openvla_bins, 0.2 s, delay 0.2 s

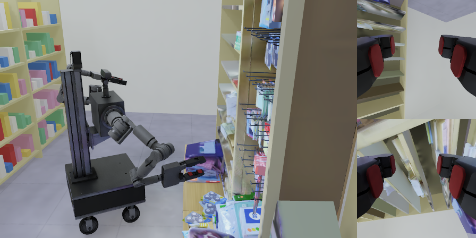R 160 318 2121, 92 -20 33, -5 79 62, 106. L -501 -336 2820, 85 15 50, -43 -32 84, 106. Base. Camera 1394, 0 -94 -34

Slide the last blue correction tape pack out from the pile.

122 171 133 112 129 147 255 128 128 128 128 128 128 255 128 128 128
